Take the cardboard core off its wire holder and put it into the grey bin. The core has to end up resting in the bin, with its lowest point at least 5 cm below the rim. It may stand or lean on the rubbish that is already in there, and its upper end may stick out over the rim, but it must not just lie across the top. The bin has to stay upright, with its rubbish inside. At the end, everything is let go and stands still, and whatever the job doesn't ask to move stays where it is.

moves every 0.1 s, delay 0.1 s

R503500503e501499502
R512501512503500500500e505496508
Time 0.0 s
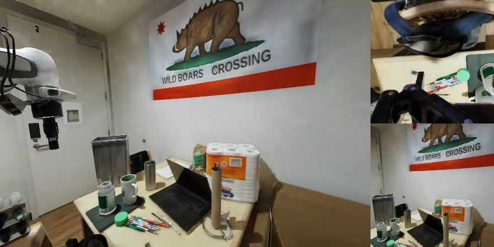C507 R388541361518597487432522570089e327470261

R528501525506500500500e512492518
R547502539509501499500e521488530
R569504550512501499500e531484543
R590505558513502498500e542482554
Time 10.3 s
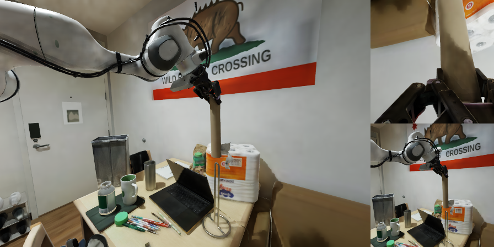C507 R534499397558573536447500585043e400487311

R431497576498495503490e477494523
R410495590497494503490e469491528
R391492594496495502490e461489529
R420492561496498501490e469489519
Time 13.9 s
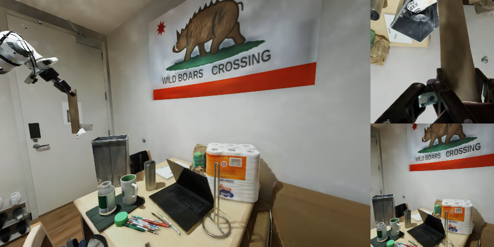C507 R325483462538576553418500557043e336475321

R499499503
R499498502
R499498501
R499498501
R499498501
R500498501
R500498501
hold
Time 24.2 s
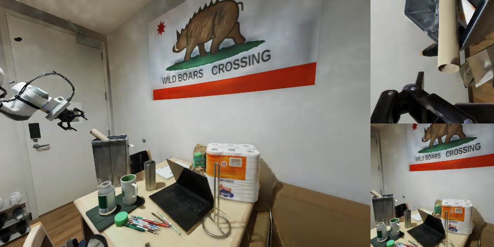C507 R327532475547567558447573458089e336478326

hold
hold
hold
hold
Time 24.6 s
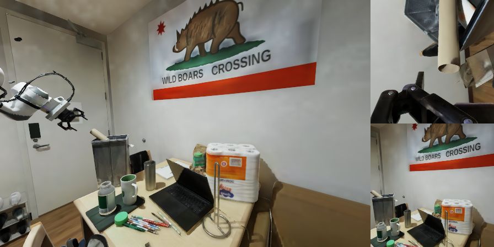C507 R327532475547567558447573458089e336478326

done
